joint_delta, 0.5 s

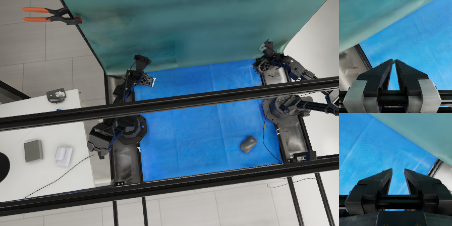R joints -55 -34 43 -1 48 2, 241 -305 224, 45 30 -84, 56 -83 1, 17. L joints 60 -38 44 0 52 0, 235 331 234, 47 -27 -84, -49 -87 1, 3. Camera -309 268 1396, 26 -4 -96, -13 -99 0

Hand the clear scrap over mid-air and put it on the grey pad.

R161633573632411200501 L862543517497496506497
